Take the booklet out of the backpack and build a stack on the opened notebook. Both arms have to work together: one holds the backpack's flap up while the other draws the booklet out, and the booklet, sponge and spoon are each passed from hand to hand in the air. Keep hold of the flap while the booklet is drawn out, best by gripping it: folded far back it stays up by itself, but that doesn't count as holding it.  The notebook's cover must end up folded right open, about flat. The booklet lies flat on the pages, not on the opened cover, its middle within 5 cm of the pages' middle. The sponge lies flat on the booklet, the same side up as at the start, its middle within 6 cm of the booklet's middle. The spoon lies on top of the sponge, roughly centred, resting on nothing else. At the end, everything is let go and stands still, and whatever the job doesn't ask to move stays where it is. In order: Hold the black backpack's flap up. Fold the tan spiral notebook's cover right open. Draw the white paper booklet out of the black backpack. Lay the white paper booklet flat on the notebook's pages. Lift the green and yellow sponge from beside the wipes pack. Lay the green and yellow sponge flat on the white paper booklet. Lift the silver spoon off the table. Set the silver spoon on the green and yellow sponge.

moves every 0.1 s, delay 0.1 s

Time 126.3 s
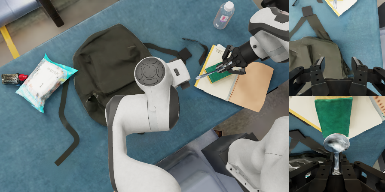C579 R577766327438574474539500408008e602631265 L520734299516598508541501409050e504628183

R515542508501496497493 L500500496
R509539504501497498493 L500499498
R504529504501497500493
R501519505502498501493
R499511507502498502493e490510513
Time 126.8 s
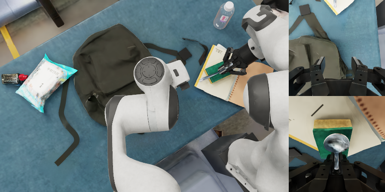C579 R582778328443577471542497409008e582639276 L520735297516598507541499409050e504628183

R499506507503499503493
R498503507503499503493
R499502506503500503493
R498502505503499503493
R498502505503499503493
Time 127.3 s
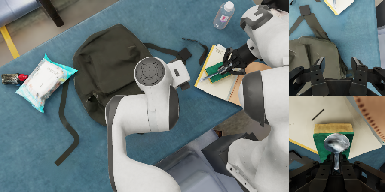C579 R582780329444577471542497409008e580640278 L520734297516598507541500409050e504628182

R498502504502500503493
R499502503
R500502501
hold
hold
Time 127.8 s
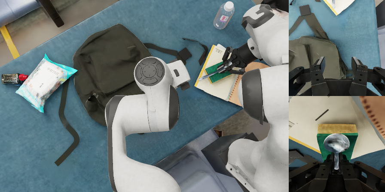C579 R582780330441576472543500410008e580641279 L520734297516598507541499409050e504628182

hold
hold
hold
hold
R500499500500500500540
R500499500500500500540
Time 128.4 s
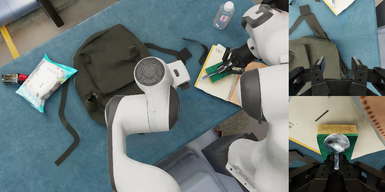C579 R582780330442576472543500410009e580641280 L520734297516598507541499409050e504628182

R500499500500500500540
R500499500500500500531
R500499500500500500522
R500499500500500500513
hold
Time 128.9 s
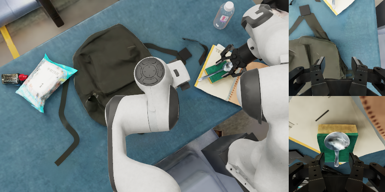C579 R582780330442576472543500410048e580641279 L520734297516598507541499409050e504628182

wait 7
R500498499
R500497499
R501486500
R503476501500500499500
R506456502502500495500
R506447501502501493500
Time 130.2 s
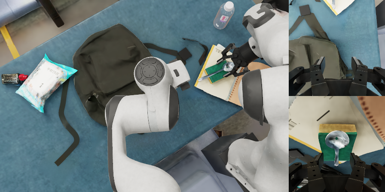C579 R583778331443577472544499410050e583640277 L520734297516598507541499409050e504628182

R500450502504502494500
R492450497505503495500e663478426
R484457497507504500500e646492435
R482437503512504499500e627503419
R488430510515505497500
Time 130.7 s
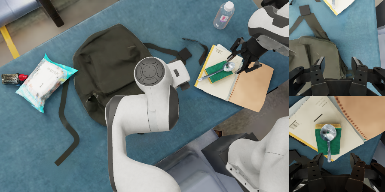C579 R590764330460586469546490412050e611630260 L520734297516598507541499409050e504628182

R495433511514505495500
R497456505511505497500
R497479497506503498500
R497495492
R498502492
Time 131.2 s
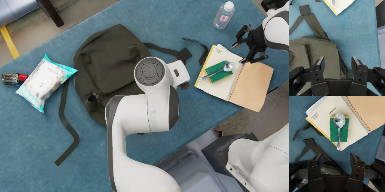C579 R588745335461591483542501409050e633632242 L520734297516598507541499409050e504628182

R498503494
R499502496
R499501498
hold
hold
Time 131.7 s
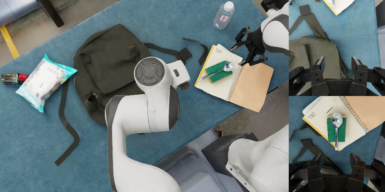C579 R588746333463591482542499409050e633632240 L520734297516598507541499409050e504628182

hold
hold
hold
hold
hold
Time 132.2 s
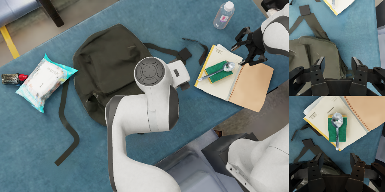C579 R588745333463591483541500409050e634632239 L520734297516598507541499409050e504628182

hold
hold
hold
hold
hold
